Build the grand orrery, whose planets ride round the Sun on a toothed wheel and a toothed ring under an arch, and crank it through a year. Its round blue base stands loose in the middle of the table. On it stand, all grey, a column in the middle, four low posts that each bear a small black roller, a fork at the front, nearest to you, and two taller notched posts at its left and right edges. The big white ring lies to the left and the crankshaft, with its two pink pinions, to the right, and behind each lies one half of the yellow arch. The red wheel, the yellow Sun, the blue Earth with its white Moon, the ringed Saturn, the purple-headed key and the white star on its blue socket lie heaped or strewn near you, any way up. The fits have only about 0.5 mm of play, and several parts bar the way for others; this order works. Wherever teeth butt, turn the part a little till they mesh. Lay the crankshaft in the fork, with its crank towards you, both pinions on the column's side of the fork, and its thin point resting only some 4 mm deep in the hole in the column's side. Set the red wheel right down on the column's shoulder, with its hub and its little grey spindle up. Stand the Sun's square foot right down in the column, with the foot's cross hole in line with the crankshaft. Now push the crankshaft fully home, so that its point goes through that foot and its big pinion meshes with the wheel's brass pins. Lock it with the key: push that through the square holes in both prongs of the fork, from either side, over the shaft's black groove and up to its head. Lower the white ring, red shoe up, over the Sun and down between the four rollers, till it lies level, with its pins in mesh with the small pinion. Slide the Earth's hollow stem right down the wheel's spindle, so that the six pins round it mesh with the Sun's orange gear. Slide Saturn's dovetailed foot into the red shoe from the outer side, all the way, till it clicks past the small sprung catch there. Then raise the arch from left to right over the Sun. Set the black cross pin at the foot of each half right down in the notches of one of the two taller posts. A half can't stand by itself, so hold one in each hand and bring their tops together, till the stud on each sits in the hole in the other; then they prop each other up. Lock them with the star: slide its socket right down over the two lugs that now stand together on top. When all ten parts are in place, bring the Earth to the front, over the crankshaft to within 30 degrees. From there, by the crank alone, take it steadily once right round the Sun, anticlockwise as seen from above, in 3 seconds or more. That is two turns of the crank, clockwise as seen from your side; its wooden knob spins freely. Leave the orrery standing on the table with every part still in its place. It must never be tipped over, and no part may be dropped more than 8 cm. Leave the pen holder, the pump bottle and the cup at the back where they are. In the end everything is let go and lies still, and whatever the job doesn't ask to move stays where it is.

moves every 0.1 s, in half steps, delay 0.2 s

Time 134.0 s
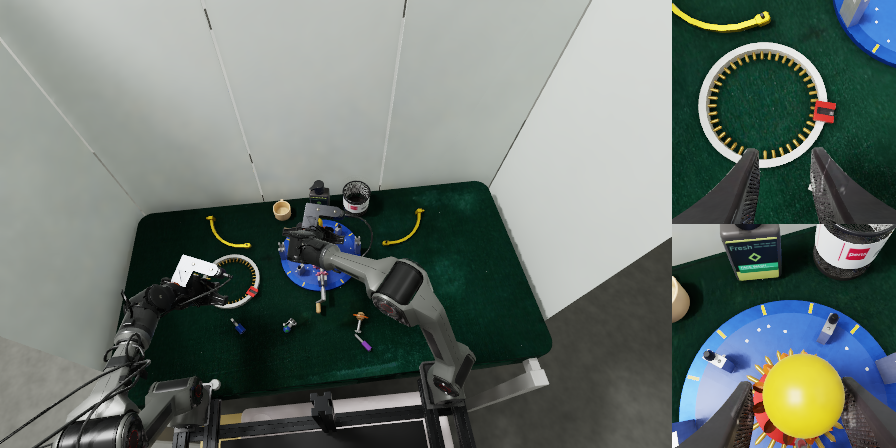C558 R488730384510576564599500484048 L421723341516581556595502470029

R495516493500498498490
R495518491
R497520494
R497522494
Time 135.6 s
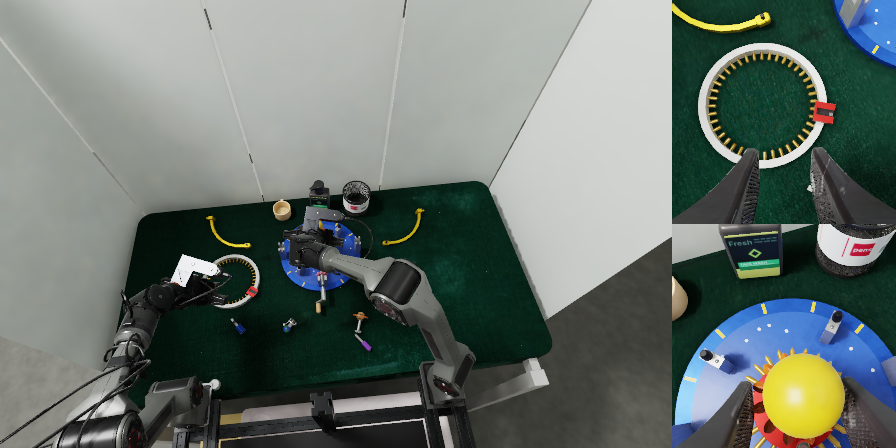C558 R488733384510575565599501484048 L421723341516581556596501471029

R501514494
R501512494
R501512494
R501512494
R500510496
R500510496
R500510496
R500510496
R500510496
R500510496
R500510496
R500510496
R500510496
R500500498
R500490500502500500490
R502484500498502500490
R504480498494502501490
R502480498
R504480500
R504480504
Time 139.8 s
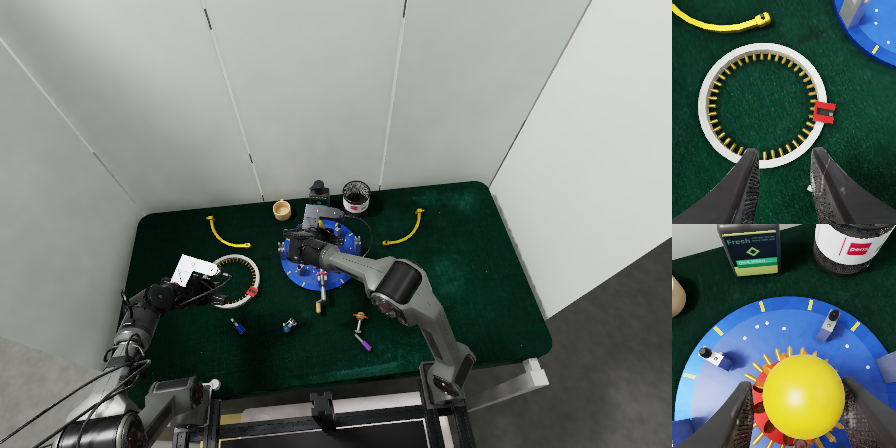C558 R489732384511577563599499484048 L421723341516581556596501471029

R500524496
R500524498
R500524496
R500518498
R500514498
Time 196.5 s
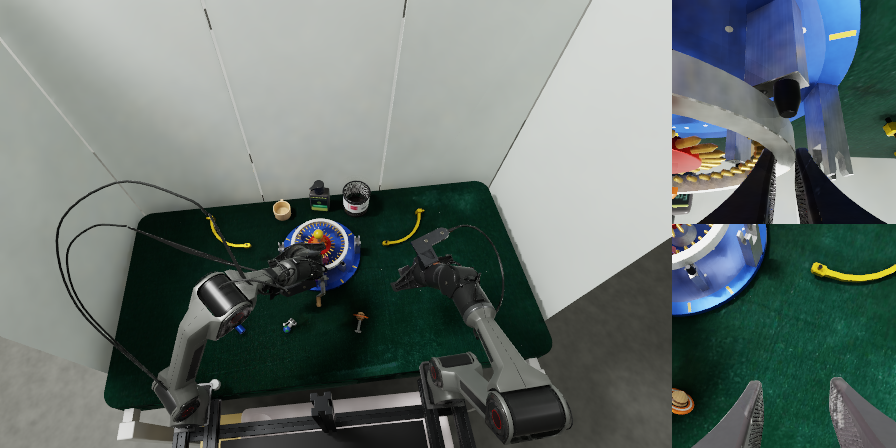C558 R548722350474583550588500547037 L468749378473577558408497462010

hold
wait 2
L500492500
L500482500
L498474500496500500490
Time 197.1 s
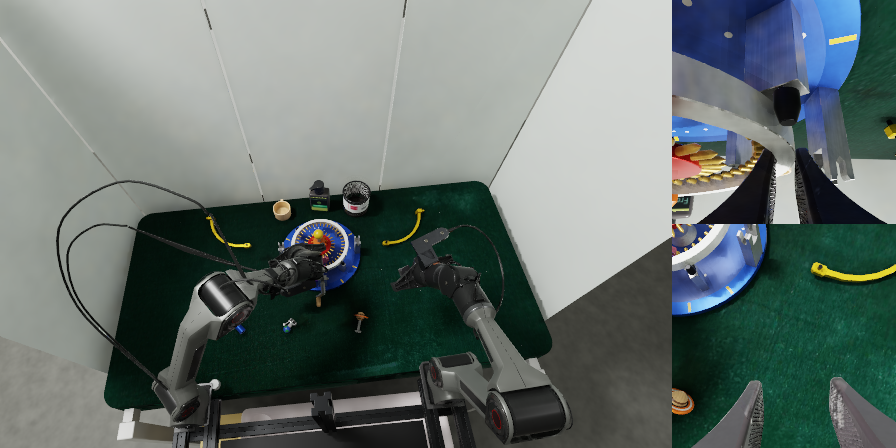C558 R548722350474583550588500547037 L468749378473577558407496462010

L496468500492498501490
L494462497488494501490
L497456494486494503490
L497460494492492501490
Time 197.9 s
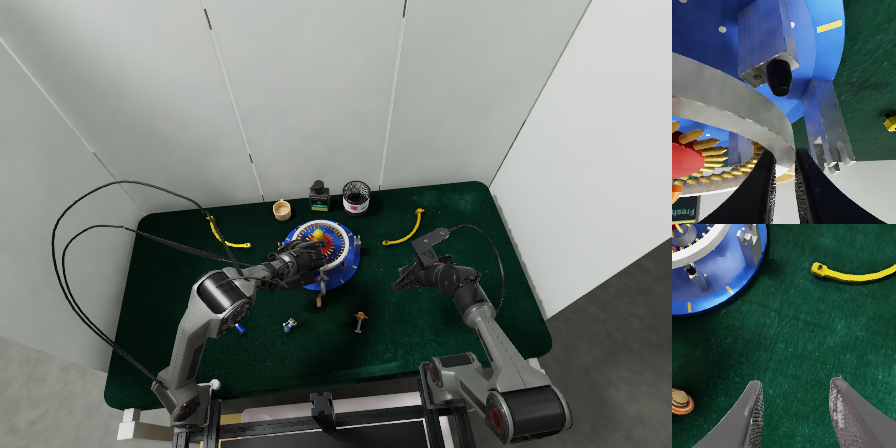C558 R548722350474583550588500547037 L469747379473582551406490467010

L494474495502492498490
L494474495502492498490
L496478498502494498490
L500486500
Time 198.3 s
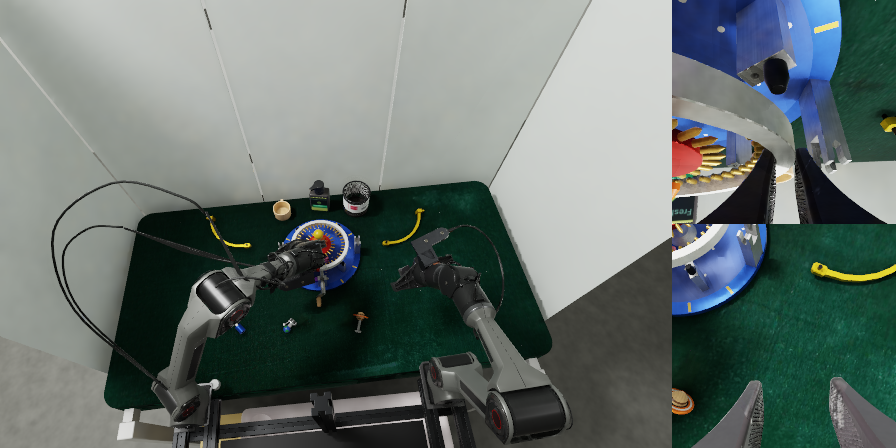C558 R548722350474583550588500547037 L468746378472582550407490465010

L500494500
hold
hold
hold
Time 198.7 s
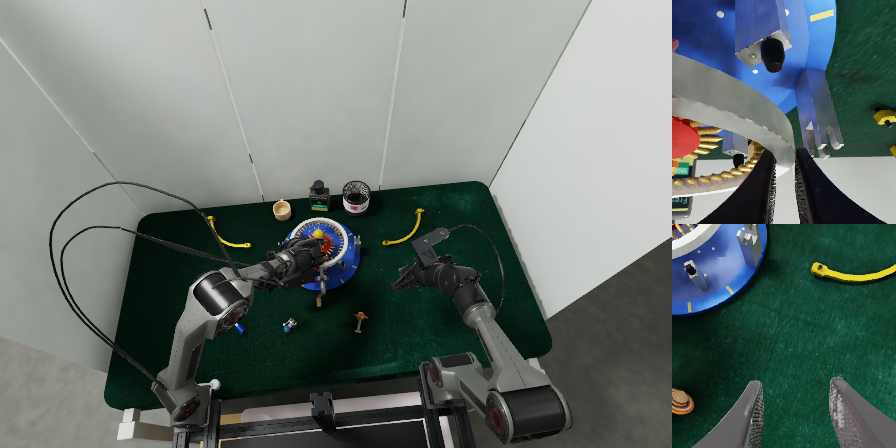C558 R548722350474583550588500547037 L468744378472582551407491464010

hold
L502504500
L502508500500504502490
L502512500
L502516500
L500520502
L500522502
L500524504
L499524506
L502522504502502500490
L504518504
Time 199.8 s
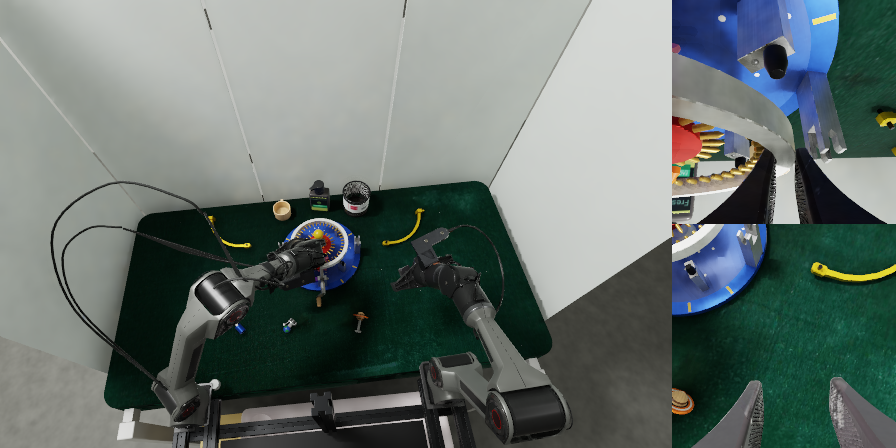C558 R548722350474583550588500547037 L468745378472581551407490464010

L504518502504504500490
L504518502504504500490
L502518500504504502490
L502518500504502502490
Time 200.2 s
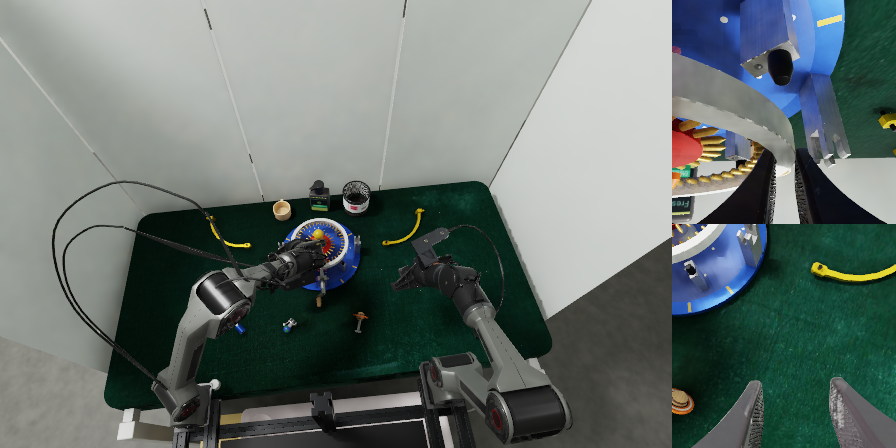C558 R548722350474583550588500547037 L468746379472581552407491464010

L502520500504502502490
L500522500
L500524500504504500490
L502526500
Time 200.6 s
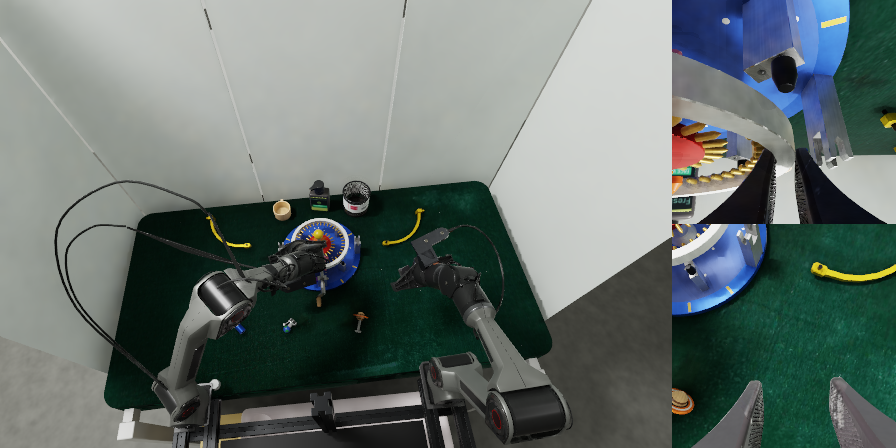C558 R548722350474583550588500547037 L469746379471579554407492463010

L502524500
L504520500
L504520500
L504520500
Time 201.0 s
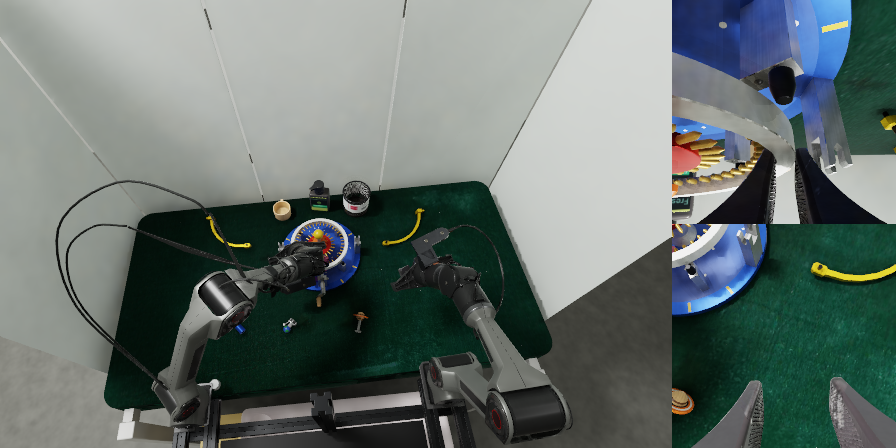C558 R548722350474583550588500547037 L468747379471578556407492463010

L504518500
L504518500
L502518500
L502516500
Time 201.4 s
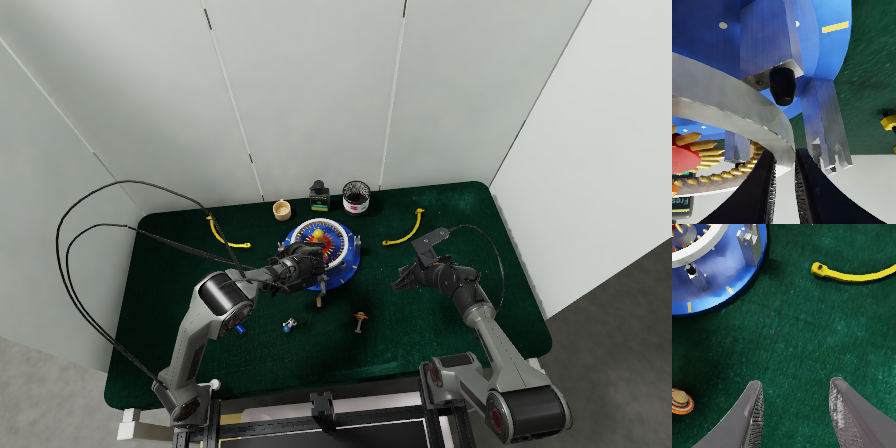C558 R548722350474583550588500547037 L468748379471578556407493463010

L500514500
L500510500
L500508500
hold
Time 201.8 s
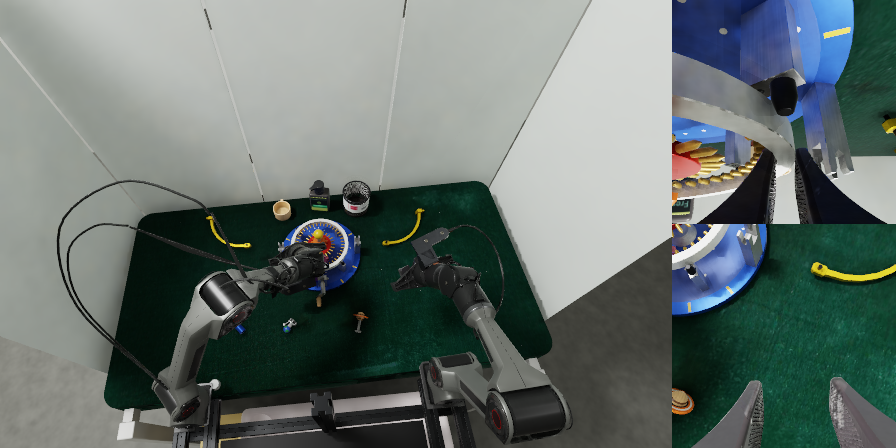C558 R548722350474583550588500547037 L468749379471578556407493463010

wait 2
L502492500
L502482500
L498476500496500502490
L496468500494496499490
L496464496490494501490
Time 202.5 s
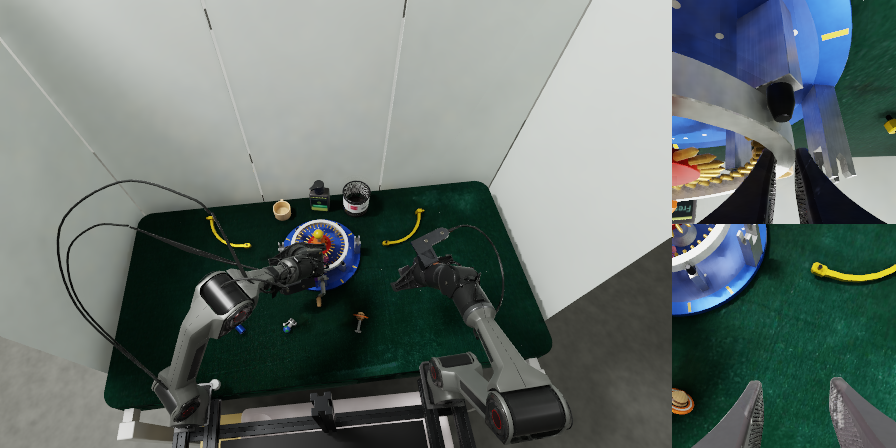C558 R548722350474583550588500547037 L468749379472578556407491465010

L497458494486492501490
L497462494490492501490
L497468494496492500490
L497472494500490498490
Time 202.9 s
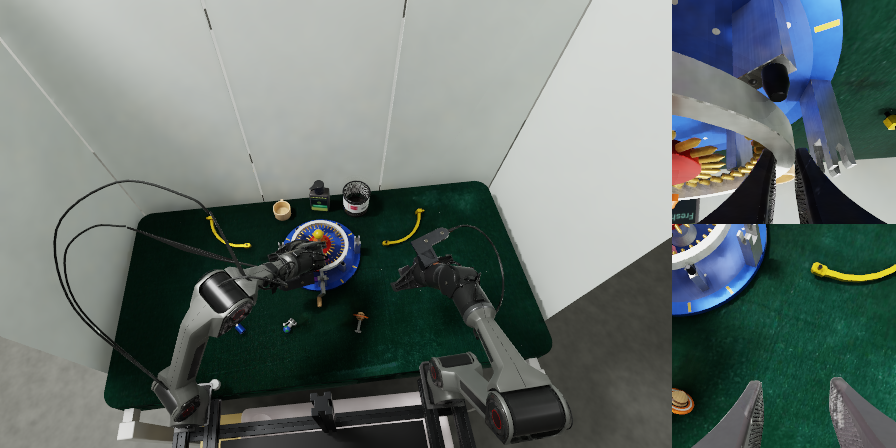C558 R548722350474583550588500547037 L468748379471581551406487467010

L495474493502490498490
L495476493502490498490
L495476493502492498490
L496476496502492498490
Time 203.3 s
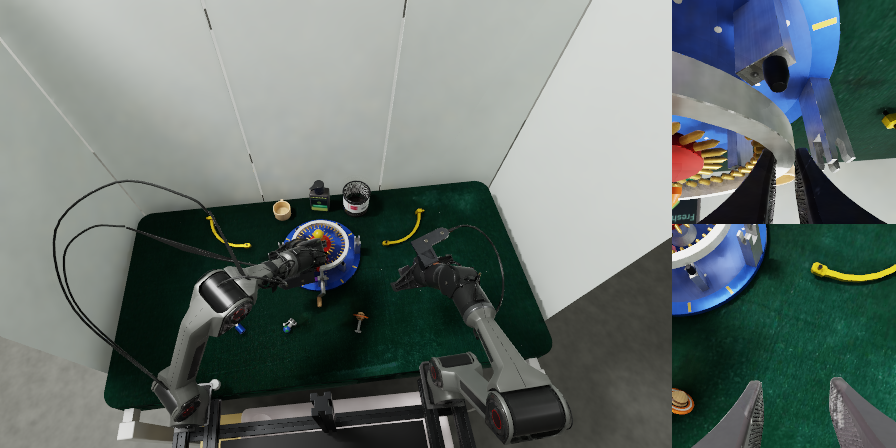C558 R548722350474583550588500547037 L468747379471582549406487467010

L498478498502494498490
L500486500
L500494500
hold
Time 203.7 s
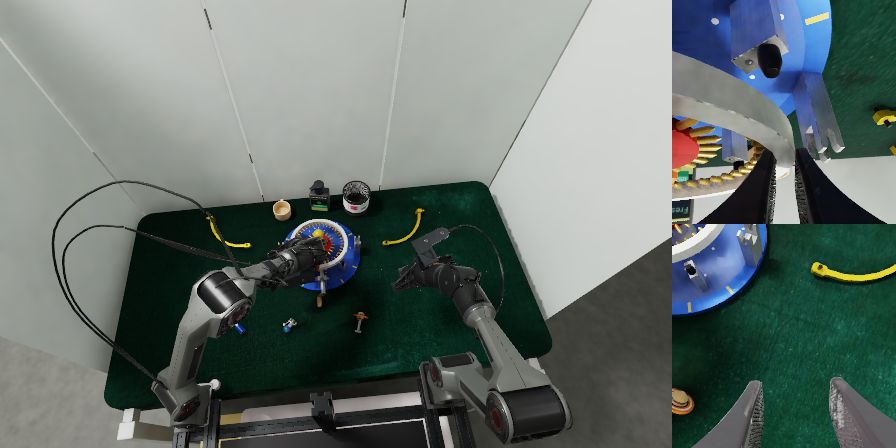C558 R548722350474583550588500547037 L468745378470582548407487465010

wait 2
L500502500500502498490
L502502502
L502506502502504498490
L502510502
L500516502
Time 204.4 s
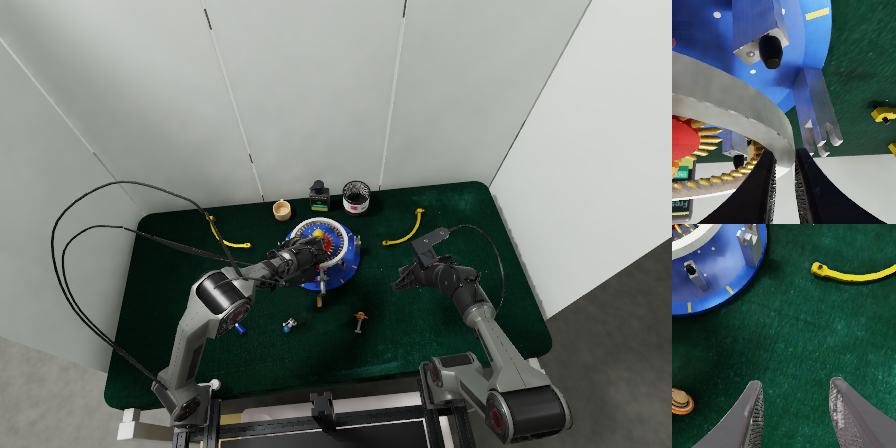C558 R548722350474583550588500547037 L468744378470582549407487464010

L500516504
L500518504
L500520504
L499520506
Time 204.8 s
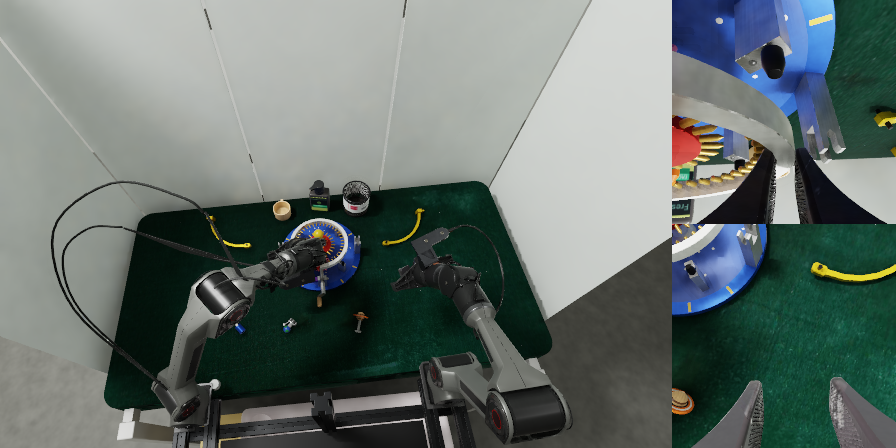C558 R548722350474583550588500547037 L468745378471582549407489464010

L499518508502504500490
L499516506
L502516504504504502490
L500516502504504502490
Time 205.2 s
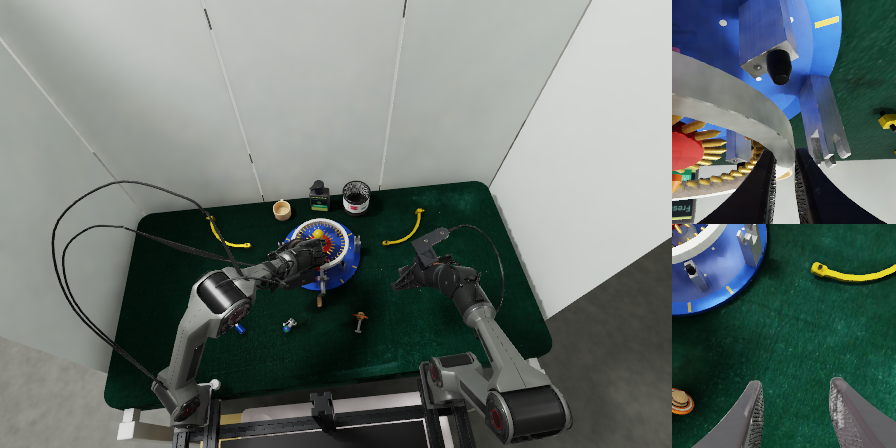C558 R548722350474583550588500547037 L468746379472582550407490465010

L500518500504504502490
L502520500504504502490
L502518500504504502490
L502522500
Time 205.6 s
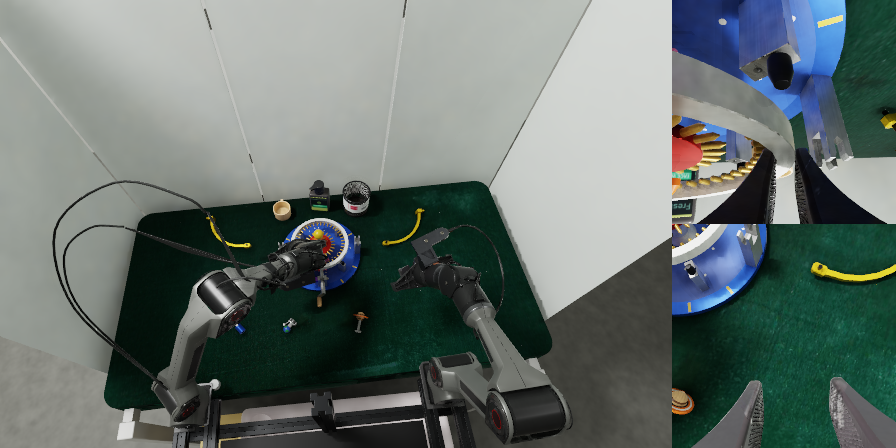C558 R548722350474583550588500547037 L468747379472580552407490465010

L502524500504504502490
L502522500
L502520500
L502520500
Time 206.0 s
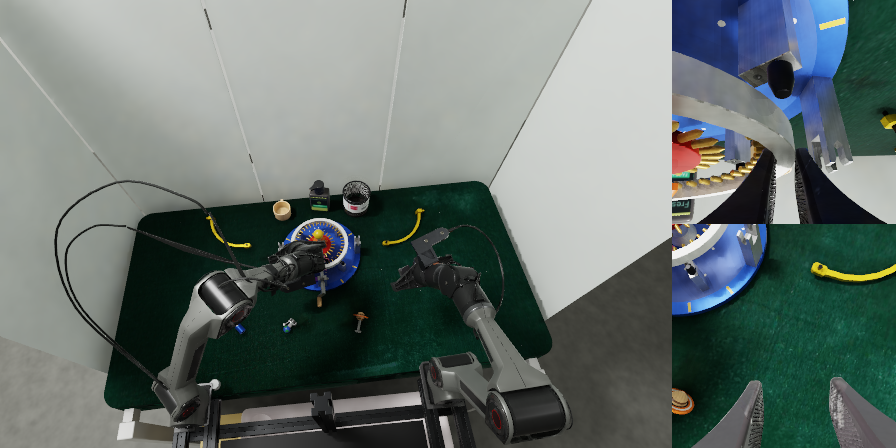C558 R548722350474583550588500547037 L468747379471579554407491464010

L502520500
L502518500
L502516500
L502514500
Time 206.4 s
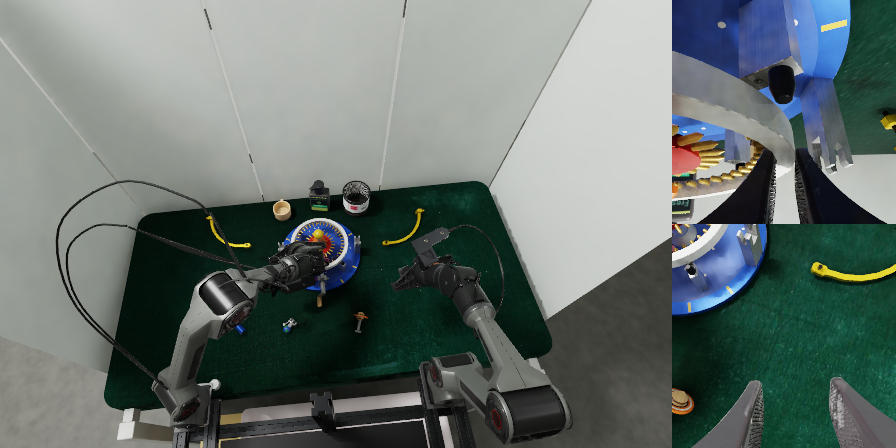C558 R548722350474583550588500547037 L468748379471578555407491463010

L502512500
L500508500
hold
hold
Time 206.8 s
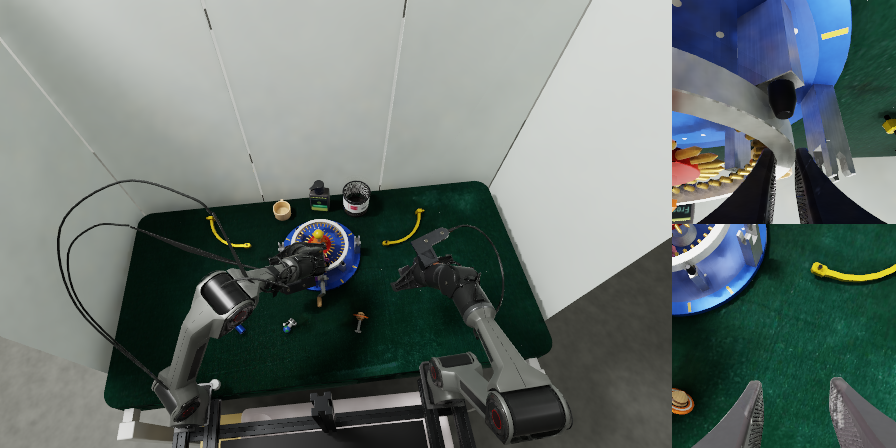C558 R548722350474583550588500547037 L468749379471578555407491464011

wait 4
L502502500498502500514
L502500500498502500509
L500500500498502500506
L496496498
L494496497
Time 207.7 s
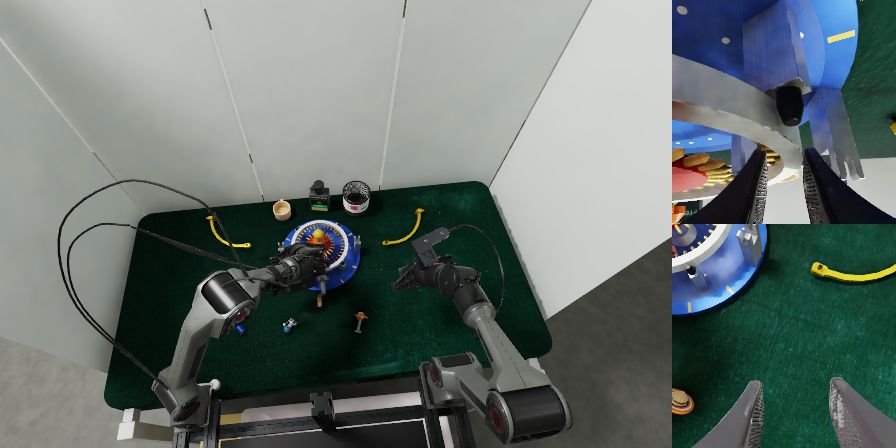C558 R548722350474583550588500547037 L469750379472579555406490467020

L494496497
L496496498
L496496498
L496496498
L498496498
L498496498
L498496498
L498496500
L498496500
hold
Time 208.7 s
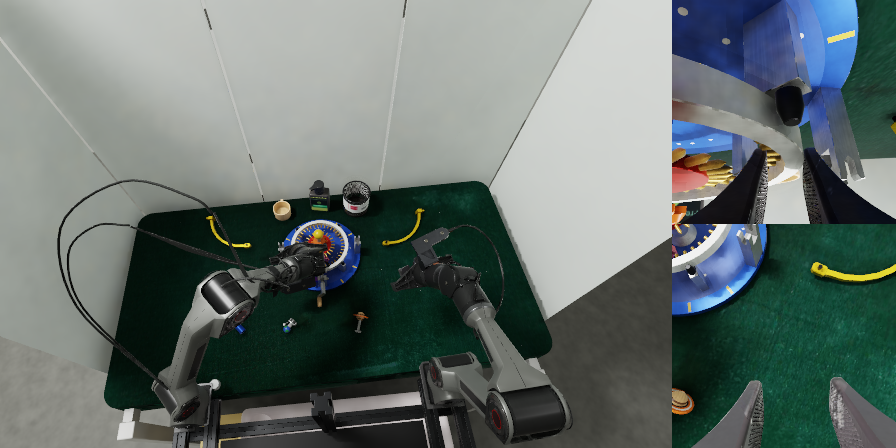C558 R548722350474583550588500547037 L469750379473579555406490467020

hold
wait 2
L496498500502498500517
L494498499502498500517
L501482486500498500508
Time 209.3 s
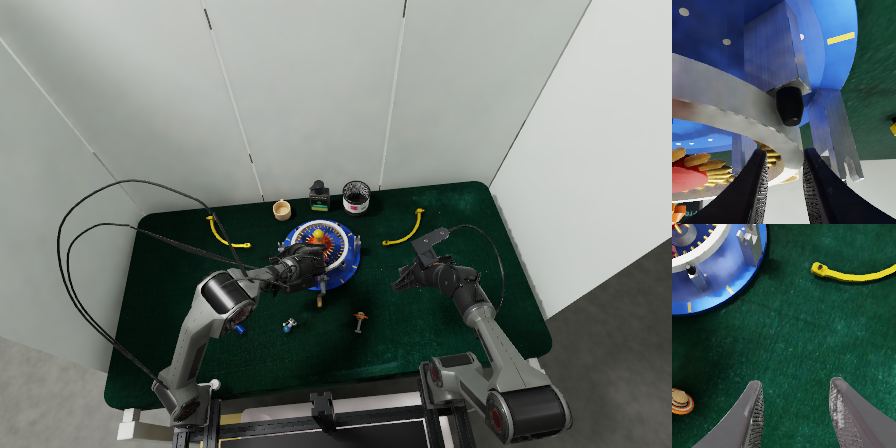C558 R548722350474583550588500547037 L469750379473579555406491466024

L509464473
L512454463500496498500
L517454455500496498500
L513468451499478486500
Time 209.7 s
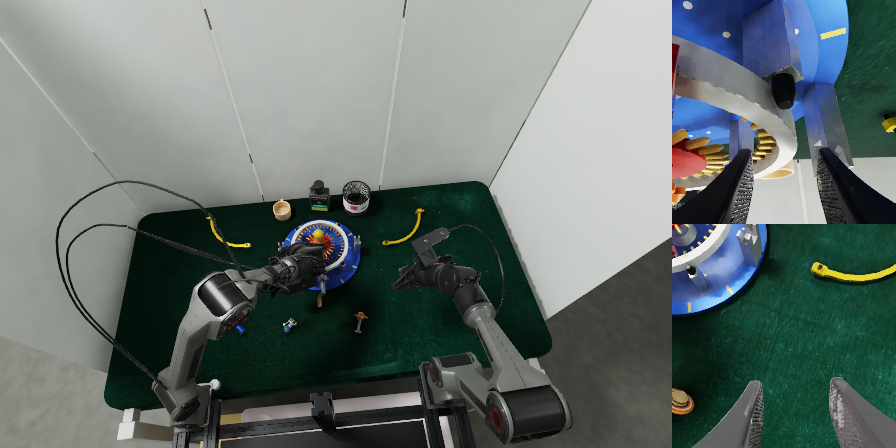C558 R548722350474583550588500547037 L469746377472579555407492465036

L507480448497460474500
L504494444496446463500
L502500442496438459500
L500502444496434461500
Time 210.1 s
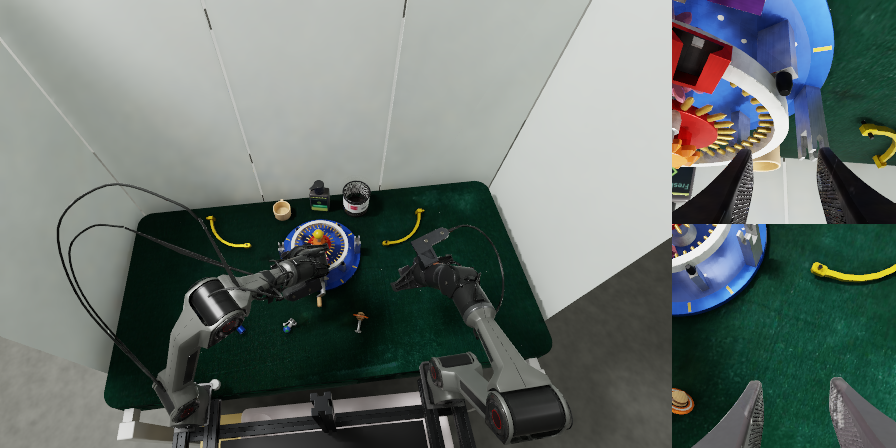C558 R548722350474583550588500547037 L471741370473582550412500453036

L498506445494432463500
L497508447494432465500
L497508447493430467500
L495508449491430469505
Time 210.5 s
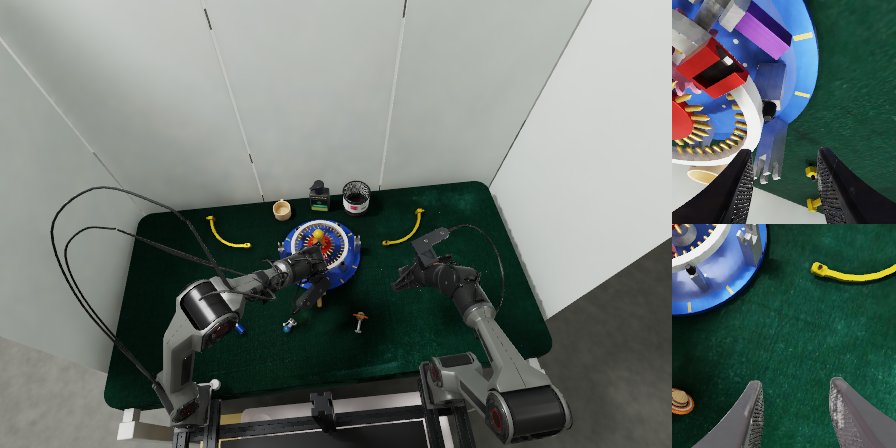C558 R548722350474583550588500547037 L472741361476589538436515425036

L493508449489428471505
L493508449489426473500
L495508449487426474500
L495508451486426478500
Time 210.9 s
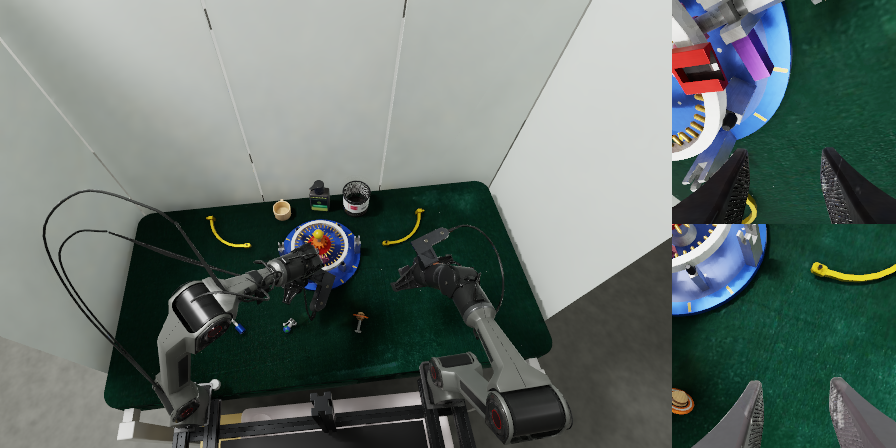C558 R548722350474583550588500547037 L472742353480595525472519406040

L497508451484426480500
L497508451484424482500
L497506449482424484500
L497506449481424488500
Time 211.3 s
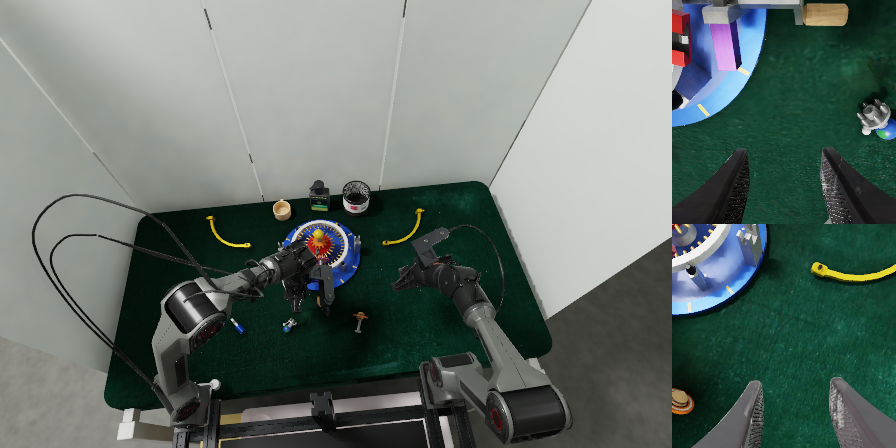C558 R548722350474583550588500547037 L472743345485598510514512402040

L497506451479424490500
L497510453477426494500
L498514458476428496500
L498532466484452498500
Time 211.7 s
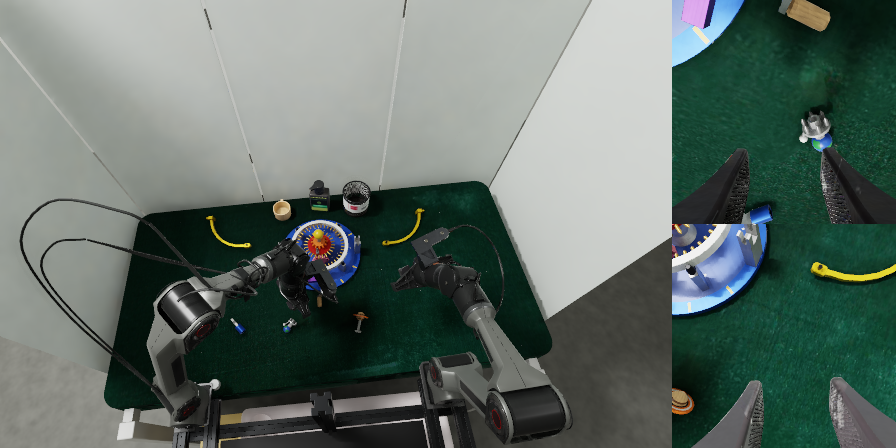C558 R548722350474583550588500547037 L471744336491599494553500415040

L499550474492474499500
L499542488498490500500
L502528500
L504514504
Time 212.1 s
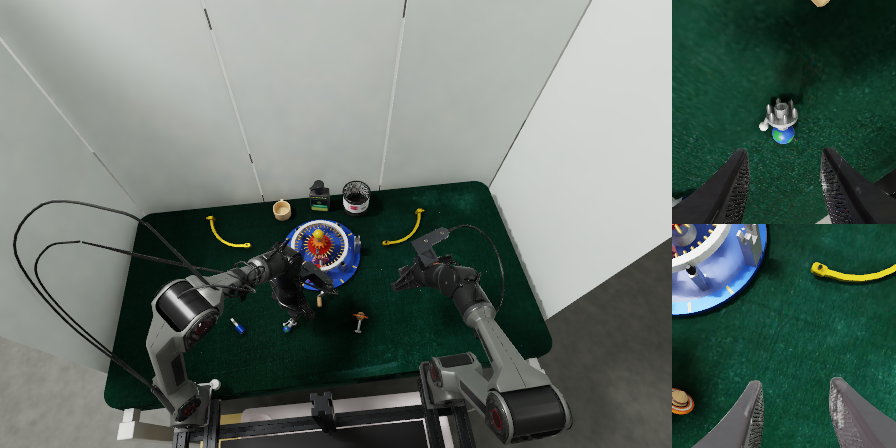C558 R548722350474583550588500547037 L470748330494598483573492432040

L502510502
L502508502
L502508502
L502504502
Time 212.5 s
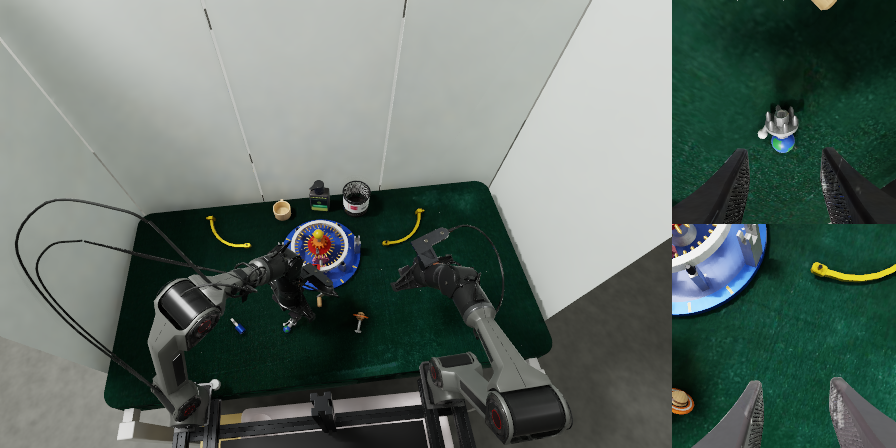C558 R548722350474583550588500547037 L471750330495598483573492432040

L500502500
hold
hold
L496520498496500500500
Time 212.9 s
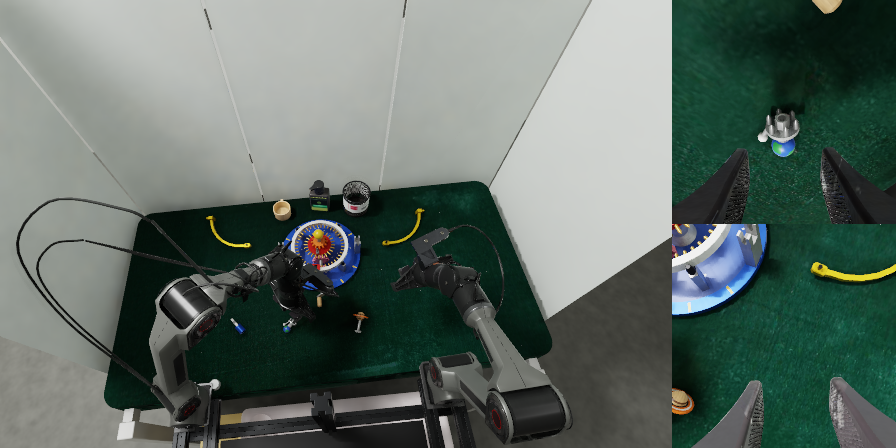C558 R548722350474583550588500547037 L471751330495598484574493433040

L492540497492500499500
L493548493492502501500
L491546493494502499500
L495538493
L499532492498504500500
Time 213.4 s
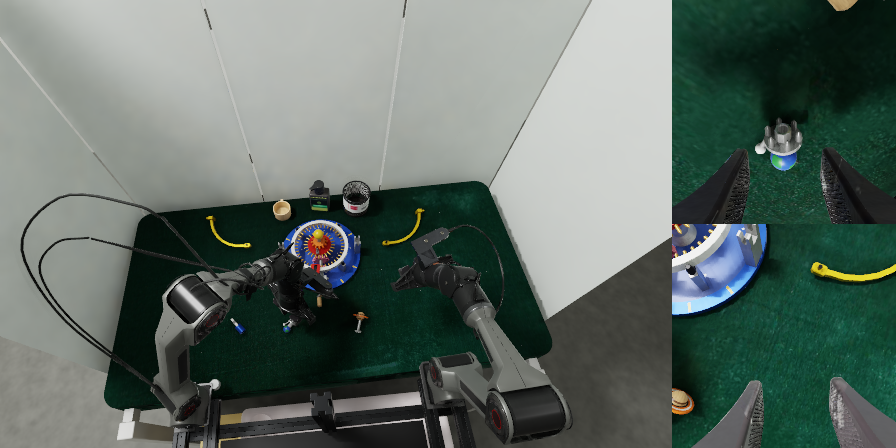C558 R548722350474583550588500547037 L470757329495598480574491434040

L499530494
L499530494
L499520494
L500510496
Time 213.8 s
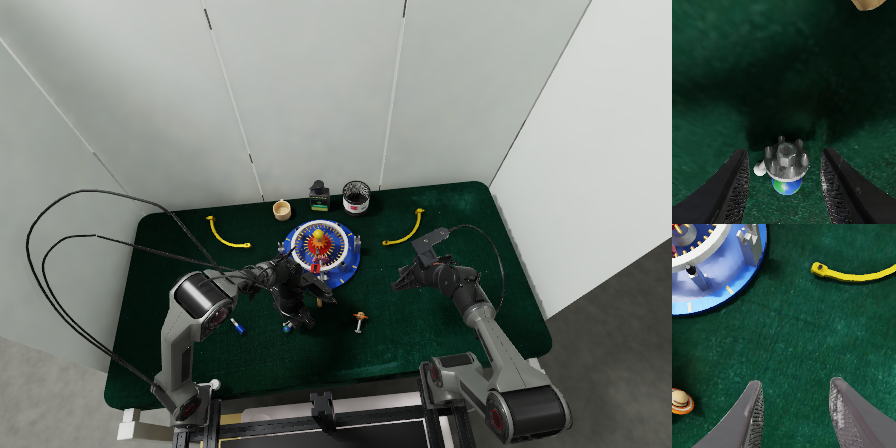C558 R548722350474583550588500547037 L469762328495598479574490434040

L500504498
L502502498
hold
hold
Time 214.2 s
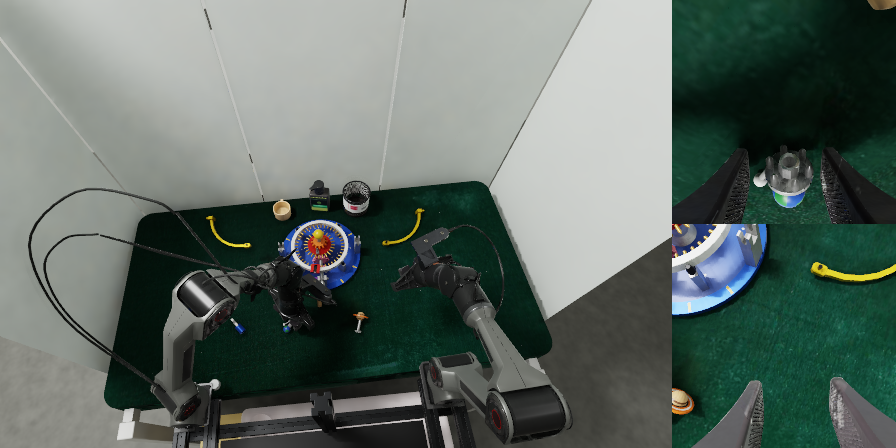C558 R548722350474583550588500547037 L469764328495598479574490434040

hold
L500500498500502498475
L500500498500500500475
L500500498500500500488
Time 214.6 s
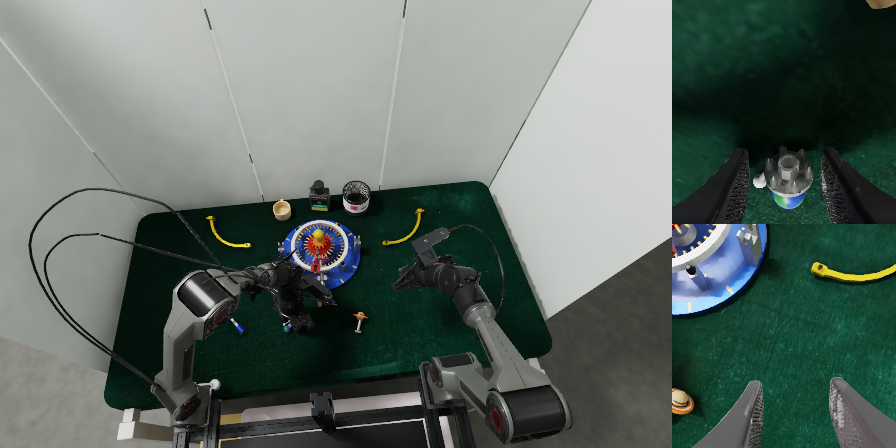C558 R548722350474583550588500547037 L469764328495598479574490433034

L500498498500500500491
L500498500500500500491
L500500500500500500491
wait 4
R479496488494506516500 L500476500
R456494475489514529500 L500452500
R434490459479524546500 L504444498496480496490
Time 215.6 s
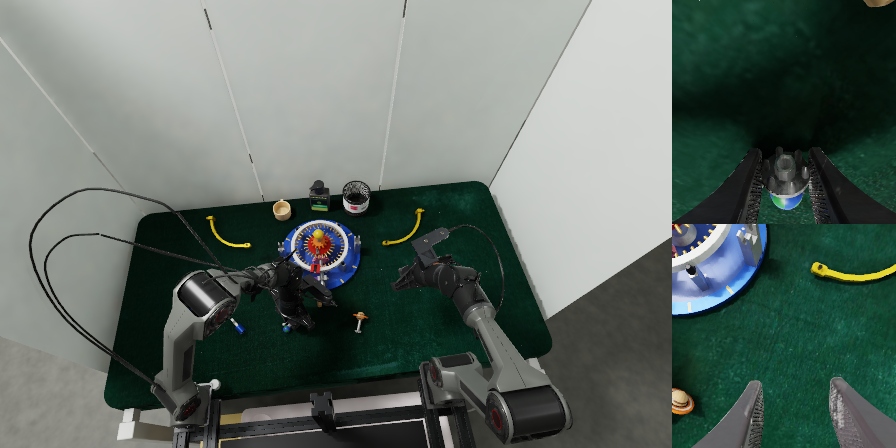C558 R548722350474583550588500547037 L469764328495598479573490433025

R421484446472528555500 L508446501493462493490
R416482439466530559500 L516452502489442491490
R414480437462528560500 L520454504485430488490
R416482439456526558500 L524458504483426488490
